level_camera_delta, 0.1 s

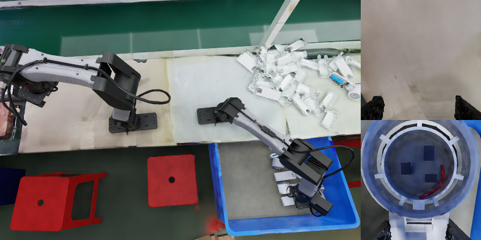R 583 1097 -91, 34 92 -20, 14 -25 -96, 41. L -457 662 287, -30 95 13, 40 0 92, 64. Camera 859, 0 96 28, 100 0 0

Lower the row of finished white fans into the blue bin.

R498500503501500502459 L500500500500500500501
